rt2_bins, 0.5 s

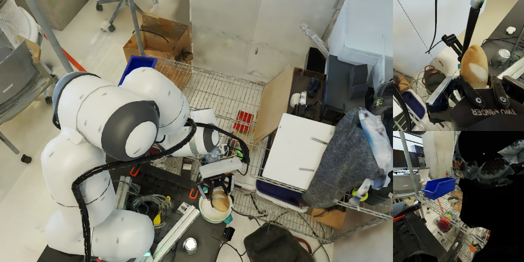R 268 -229 111, -57 -47 -68, -65 76 2, 52. Camera -24 -260 1096, 47 20 -86, 40 -92 0

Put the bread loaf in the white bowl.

0 129 129 110 127 128 128 218
